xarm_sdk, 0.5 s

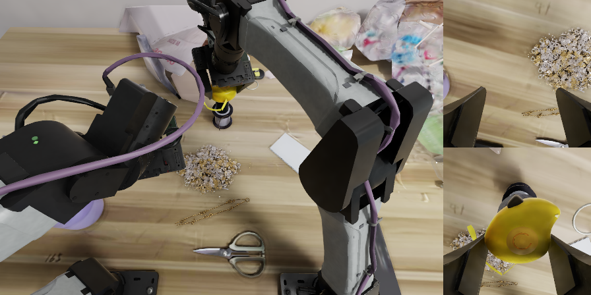R 443 -4 158, 45 13 -89, 28 -96 1, 70. L 243 144 158, 62 14 -77, 23 -97 0, 87. Camera 56 -3 554, 48 0 -88, 1 -100 0
right.set_servo_cartesian([442.6, -4.2, 158.5, 179.6, -27.7, 16.7])
right.set_gripper_position(686)
left.set_servo_cartesian([243.5, 143.8, 158.2, -179.9, -39.5, 13.0])
left.set_gripper_position(850)

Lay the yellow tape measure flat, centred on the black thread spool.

right.set_servo_cartesian([448.0, -0.3, 150.9, 180.3, -29.4, 16.0])
right.set_gripper_position(514)
left.set_servo_cartesian([243.2, 143.6, 158.3, -179.9, -39.5, 13.0])
